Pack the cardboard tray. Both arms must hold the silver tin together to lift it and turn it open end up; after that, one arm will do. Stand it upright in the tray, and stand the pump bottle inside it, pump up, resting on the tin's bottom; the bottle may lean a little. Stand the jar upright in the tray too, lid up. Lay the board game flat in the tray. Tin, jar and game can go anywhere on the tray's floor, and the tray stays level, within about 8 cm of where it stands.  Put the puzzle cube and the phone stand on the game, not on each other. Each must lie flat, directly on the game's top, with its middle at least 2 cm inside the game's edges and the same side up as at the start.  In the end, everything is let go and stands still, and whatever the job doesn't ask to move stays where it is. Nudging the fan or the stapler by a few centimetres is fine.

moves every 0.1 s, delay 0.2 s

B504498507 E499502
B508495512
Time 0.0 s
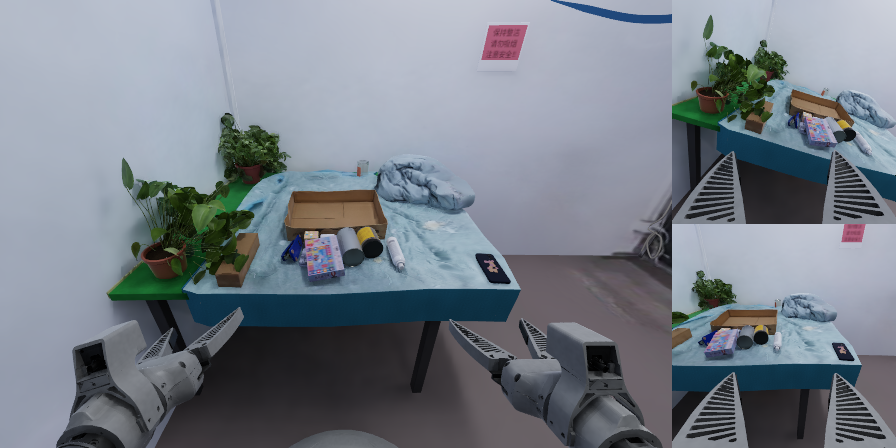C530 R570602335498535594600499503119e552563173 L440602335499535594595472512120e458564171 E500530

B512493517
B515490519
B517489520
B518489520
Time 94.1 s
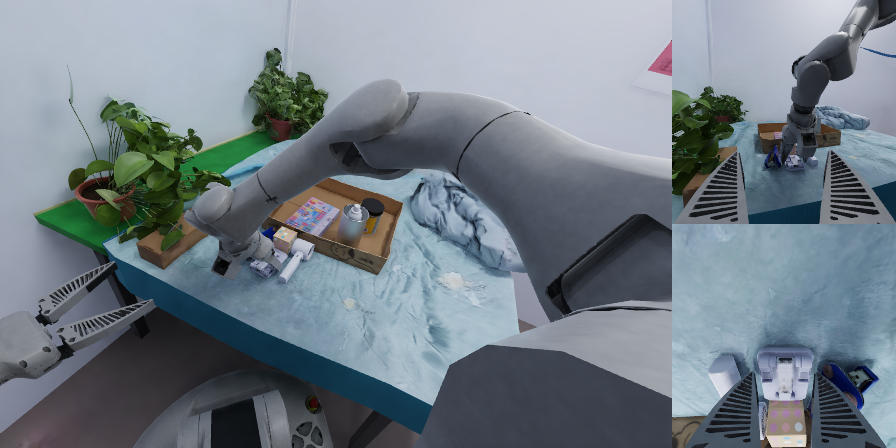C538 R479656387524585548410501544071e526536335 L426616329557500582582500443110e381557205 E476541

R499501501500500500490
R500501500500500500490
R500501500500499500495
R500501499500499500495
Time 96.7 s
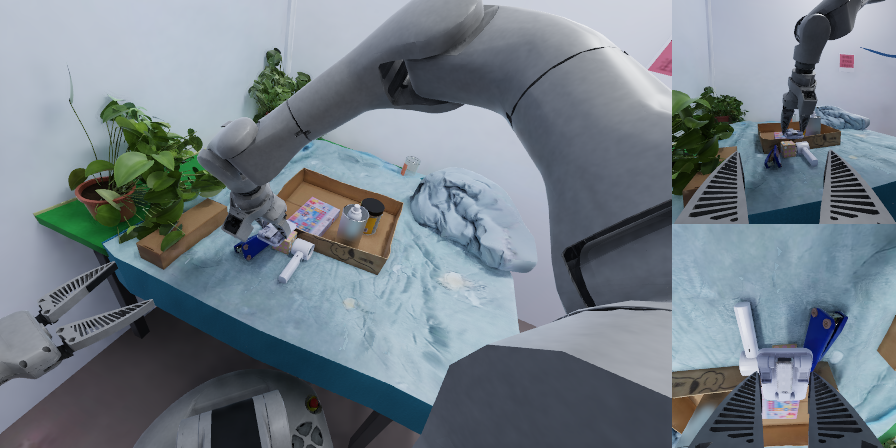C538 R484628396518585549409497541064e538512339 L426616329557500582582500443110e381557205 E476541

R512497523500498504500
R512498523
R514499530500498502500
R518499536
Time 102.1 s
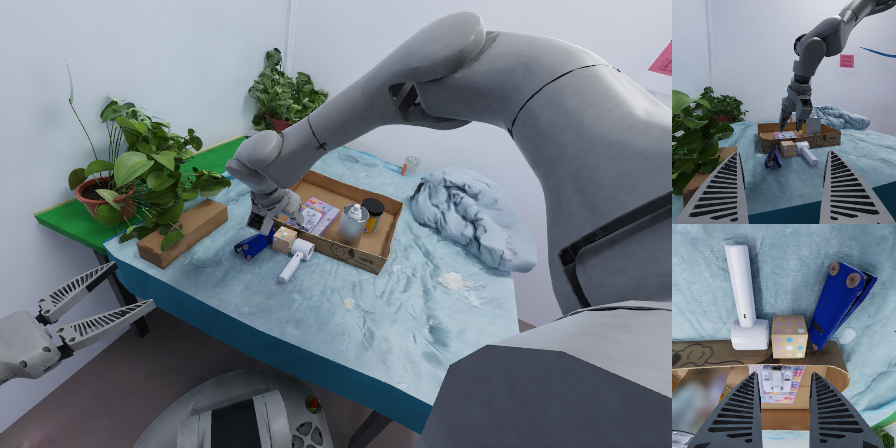C538 R488630406521580556406500534068e540517340 L426616329557500582582500443110e381557205 E476541

R490503481
R493503485
R494503486
R495502488e493495498
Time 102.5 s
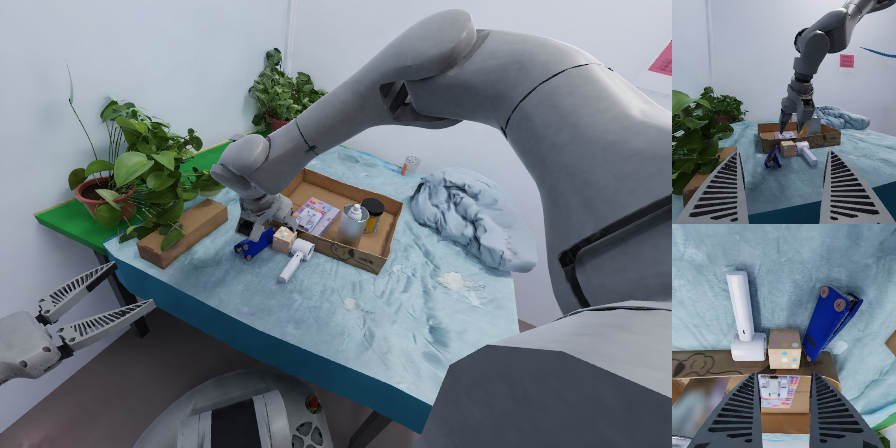C538 R484631400521580556406500534068e536517339 L426616329557500582582500443110e381557205 E476541

R496502490e493493498
R496499494
R497499494499500501500
R497500494
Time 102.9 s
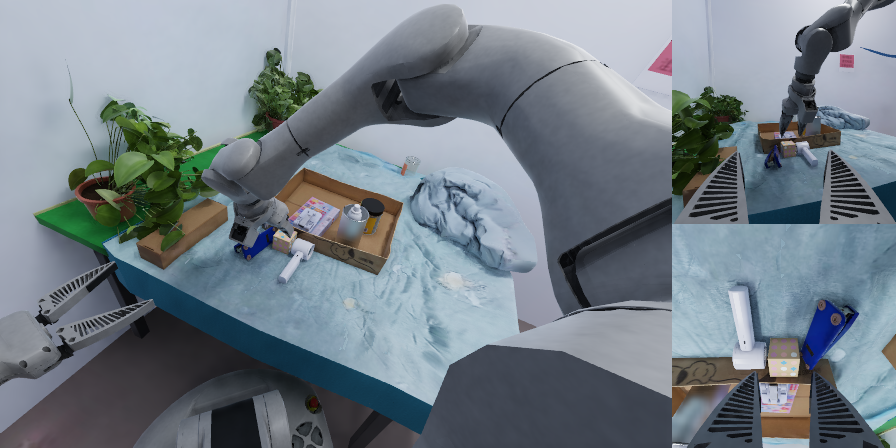C538 R483632397521581555406501534068e534516339 L426616329557500582582500443110e381557205 E476541

R497499494
R497499495
R499499496
R500499497
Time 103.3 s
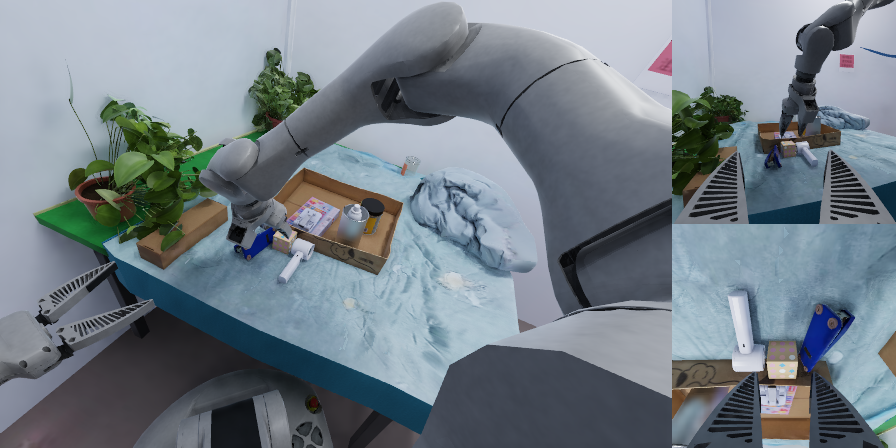C538 R482632396520581555406500534068e534516339 L426616329557500582582500443110e381557205 E476541

R500500497
R500499498
R500499498
hold
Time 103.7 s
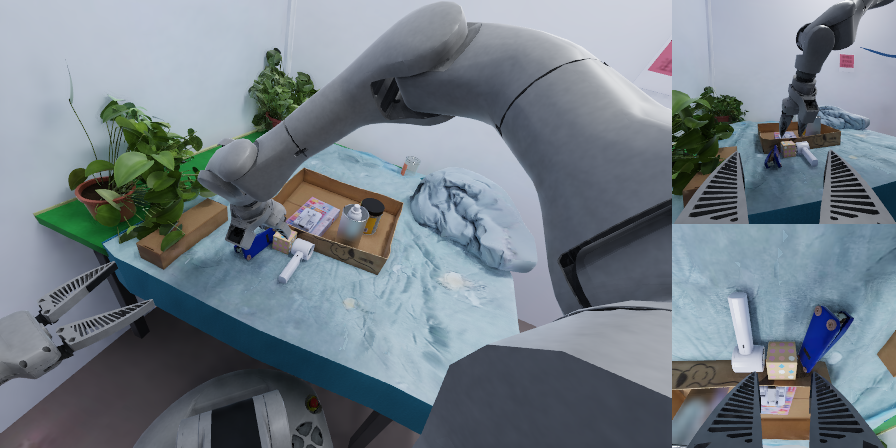C538 R482632395520581555406500534068e534516339 L426616329557500582582500443110e381557205 E476541

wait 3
R503509504
R507517508
R509524512
R507525514
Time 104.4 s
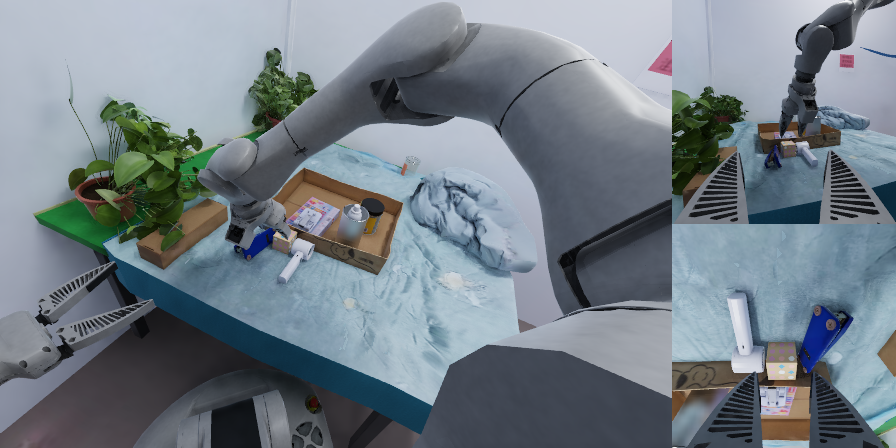C538 R483634396520582554406500535068e534518339 L426616329557500582582500443110e381557205 E476541

R506523513
R505520510
R504516508
R503513507
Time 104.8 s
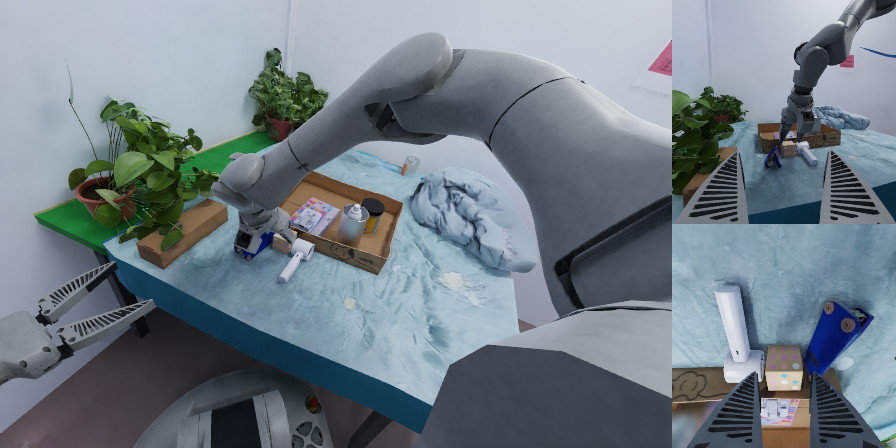C538 R485642401520582554406500535068e535523339 L426616329557500582582500443110e381557205 E476541

R502510505
R501508504
R501505502500498499495
R500503501500498499495
